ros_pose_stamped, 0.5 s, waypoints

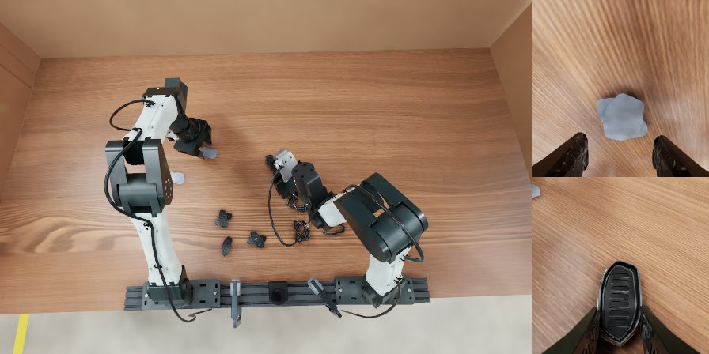R 348 -8 14, 68 51 -52, 60 -80 0, 30. L 409 208 33, -10 -26 -96, 92 -38 1, 39. Camera 19 0 903, 32 3 -95, -2 -100 -4
right_pose: {position: {x: 0.3479, y: -0.0079, z: 0.0141}, orientation: {x: -0.827, y: -0.278, z: -0.463, w: 0.154}}
right_gripper: {position: 0.0299}
left_pose: {position: {x: 0.4092, y: 0.2082, z: 0.0331}, orientation: {x: 0.823, y: 0.549, z: -0.116, w: 0.084}}
left_gripper: {position: 0.0387}

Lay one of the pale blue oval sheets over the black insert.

right_pose: {position: {x: 0.3464, y: -0.0052, z: 0.0130}, orientation: {x: -0.829, y: -0.281, z: -0.457, w: 0.156}}
right_gripper: {position: 0.0250}
left_pose: {position: {x: 0.4122, y: 0.2092, z: 0.0200}, orientation: {x: 0.818, y: 0.557, z: -0.122, w: 0.080}}
left_gripper: {position: 0.0392}
